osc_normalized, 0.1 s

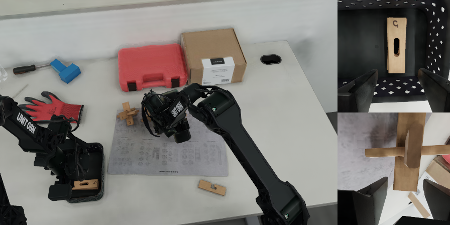R 460 -135 63, 61 -41 -68, 79 23 57, 43. L 231 250 82, -1 -8 -100, -100 1 1, 46. Camera -136 -28 949, 56 -5 -83, -9 -100 0

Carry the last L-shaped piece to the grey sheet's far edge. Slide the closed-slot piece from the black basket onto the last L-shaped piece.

[0.000, 0.000, 0.000, 0.000, 0.000, 0.000, -0.08, 0.000, 0.000, 0.000, 0.000, 0.000, 0.000, -0.16]
